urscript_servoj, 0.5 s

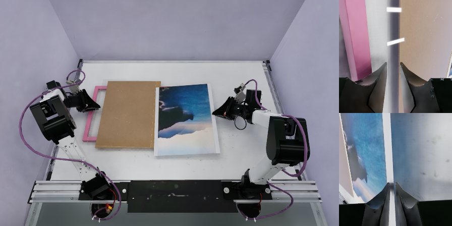R joints -4 96 45 4 -43 29, 358 -204 67, 54 65 -54, 0 -64 -77, 7. L joints 30 125 88 -42 52 13, 412 401 39, 49 -62 -61, 0 -71 71, 18. Camera -156 28 934, 51 0 -86, 0 -100 0
servoj([-0.0646, 1.6745, 0.7775, 0.0638, -0.7546, 0.5043]) # right
rq_move(235) # right
servoj([0.5279, 2.1887, 1.5358, -0.7398, 0.9112, 0.2347]) # left
rq_move(207) # left

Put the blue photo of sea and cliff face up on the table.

servoj([-0.3015, 1.7920, 0.9483, -0.3106, -0.8516, 0.1172]) # right
rq_move(255) # right
servoj([0.5280, 2.1859, 1.5393, -0.7631, 0.9567, 0.2078]) # left
rq_move(215) # left
